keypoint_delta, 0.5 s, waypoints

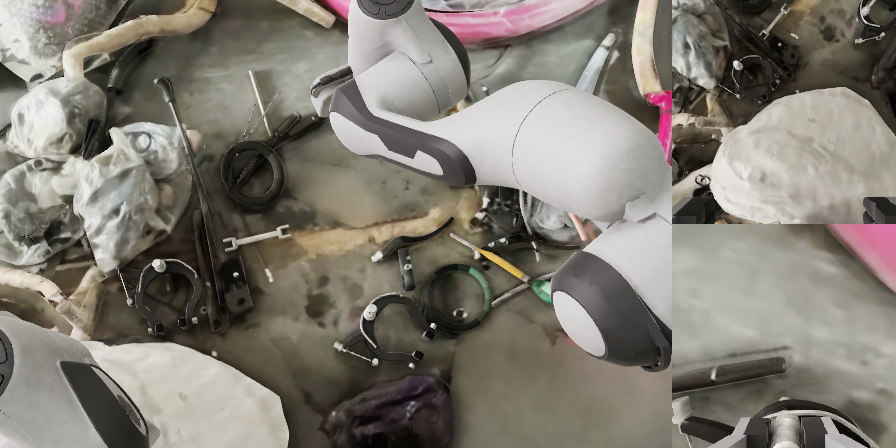R 62 1126 494, 2 100 0, 91 -1 40, 16. L -262 863 46, 0 100 1, 80 0 -60, 77. Camera 1176, 0 97 25, 100 0 0

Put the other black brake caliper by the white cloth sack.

R498446501513499506483500493 L500500500504500497496500503
